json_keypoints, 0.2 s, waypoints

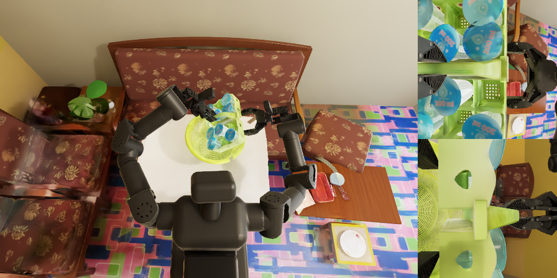R 515 -137 290, -6 92 -38, 100 6 -1, 108. L 511 -11 348, 5 -61 -79, -100 -8 0, 18. Camera -119 1 1333, 46 1 -89, 3 -100 0
{"right": {"points": [521.7, -248.0, 335.3, 451.0, -140.8, 290.6, 578.7, -133.3, 289.7]}, "left": {"points": [504.6, 62.0, 443.3, 492.1, -12.6, 348.3, 529.5, -9.5, 348.3]}}

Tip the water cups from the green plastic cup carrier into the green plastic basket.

{"right": {"points": [521.1, -249.4, 341.8, 450.1, -142.2, 297.4, 577.9, -134.2, 297.2]}, "left": {"points": [499.9, 59.2, 438.2, 494.8, -18.1, 346.1, 514.8, -16.8, 346.0]}}
